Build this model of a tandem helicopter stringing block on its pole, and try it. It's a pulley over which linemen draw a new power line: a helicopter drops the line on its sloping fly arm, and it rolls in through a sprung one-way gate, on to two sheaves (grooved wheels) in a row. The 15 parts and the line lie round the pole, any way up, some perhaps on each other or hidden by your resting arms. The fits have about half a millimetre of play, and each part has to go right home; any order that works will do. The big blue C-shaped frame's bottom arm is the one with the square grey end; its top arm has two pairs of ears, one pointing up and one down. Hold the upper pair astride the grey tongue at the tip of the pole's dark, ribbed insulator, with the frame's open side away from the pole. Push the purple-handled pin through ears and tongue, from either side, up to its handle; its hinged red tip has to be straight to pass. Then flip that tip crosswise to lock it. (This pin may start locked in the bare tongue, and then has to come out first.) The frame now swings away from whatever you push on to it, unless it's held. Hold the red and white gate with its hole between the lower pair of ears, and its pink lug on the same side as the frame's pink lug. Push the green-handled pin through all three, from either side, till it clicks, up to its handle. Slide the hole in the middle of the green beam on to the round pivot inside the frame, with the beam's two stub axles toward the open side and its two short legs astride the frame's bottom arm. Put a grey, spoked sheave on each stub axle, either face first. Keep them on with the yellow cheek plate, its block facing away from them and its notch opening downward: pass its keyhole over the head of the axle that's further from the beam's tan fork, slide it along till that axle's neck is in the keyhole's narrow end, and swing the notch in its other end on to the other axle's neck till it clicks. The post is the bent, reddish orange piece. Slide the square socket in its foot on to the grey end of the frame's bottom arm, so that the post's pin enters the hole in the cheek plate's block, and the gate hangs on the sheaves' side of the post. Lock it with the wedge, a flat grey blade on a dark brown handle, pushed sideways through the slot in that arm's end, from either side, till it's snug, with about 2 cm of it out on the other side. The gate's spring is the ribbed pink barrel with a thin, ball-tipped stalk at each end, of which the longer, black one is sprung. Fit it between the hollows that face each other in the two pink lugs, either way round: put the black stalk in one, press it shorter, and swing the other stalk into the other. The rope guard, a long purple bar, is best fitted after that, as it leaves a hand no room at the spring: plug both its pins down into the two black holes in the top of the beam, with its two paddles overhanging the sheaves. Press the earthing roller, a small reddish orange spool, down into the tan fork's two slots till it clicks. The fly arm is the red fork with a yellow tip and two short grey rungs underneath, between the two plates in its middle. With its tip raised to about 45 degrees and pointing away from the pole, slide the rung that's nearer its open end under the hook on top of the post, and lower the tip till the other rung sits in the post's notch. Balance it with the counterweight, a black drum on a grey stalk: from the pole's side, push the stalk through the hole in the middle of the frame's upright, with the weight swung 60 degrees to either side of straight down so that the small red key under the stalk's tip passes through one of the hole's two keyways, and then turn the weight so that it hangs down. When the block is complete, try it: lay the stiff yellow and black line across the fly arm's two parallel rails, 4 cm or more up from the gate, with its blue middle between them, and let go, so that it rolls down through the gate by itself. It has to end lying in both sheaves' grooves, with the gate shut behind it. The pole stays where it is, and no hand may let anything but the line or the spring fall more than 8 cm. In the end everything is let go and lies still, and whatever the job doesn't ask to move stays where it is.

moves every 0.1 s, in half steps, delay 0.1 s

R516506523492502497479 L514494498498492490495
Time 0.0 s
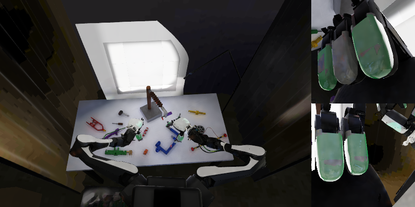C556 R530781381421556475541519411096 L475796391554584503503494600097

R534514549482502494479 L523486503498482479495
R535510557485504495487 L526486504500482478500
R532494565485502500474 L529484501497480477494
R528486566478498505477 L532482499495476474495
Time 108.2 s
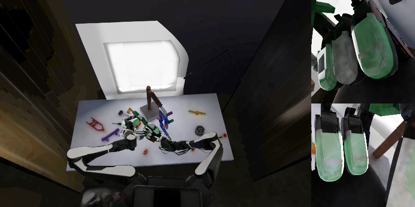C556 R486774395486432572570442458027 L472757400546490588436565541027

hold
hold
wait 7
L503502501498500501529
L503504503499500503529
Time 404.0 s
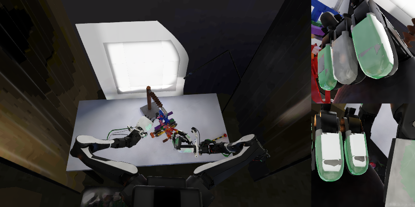C556 R534762373457550575587500550013 L487785393539590517544465583057

R497502497
R497502497
R497502497
R497502499
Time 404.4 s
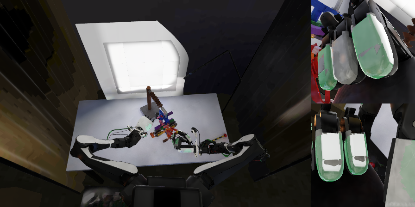C556 R534762373457549576587500550013 L487785393539590517544465583057

R497502497
R497502497
R497502497
R500506496
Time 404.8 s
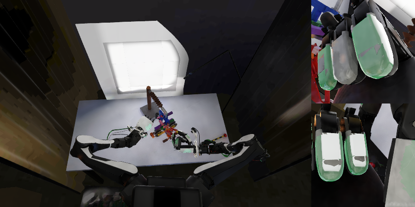C556 R534763373457549576587500550013 L487785393539590517544465583057

R505510496
R505508496
R501506497
hold
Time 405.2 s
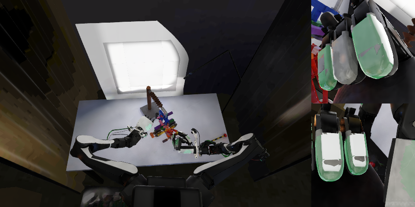C556 R534764372457550575587500550013 L487785393539590517544465583057

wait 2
R500502500
R498504501502498499491
R497508503
R495510509
R493512509
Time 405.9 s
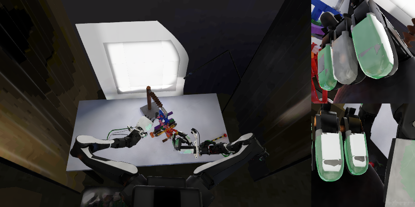C556 R534764372456549576587500550013 L487785393539590517544465583057

R493512509
R493512509
R493512509
R494508507
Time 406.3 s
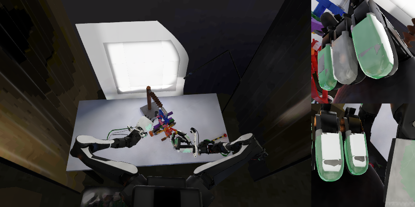C556 R533766374456549576586500550013 L487785393539590517544465583057

R496504502
R498502501
R498502501
hold
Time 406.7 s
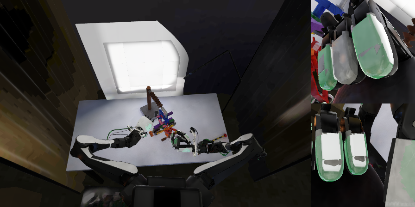C556 R532766375456549575586500550013 L487785393539590517544465583057

hold
hold
hold
hold
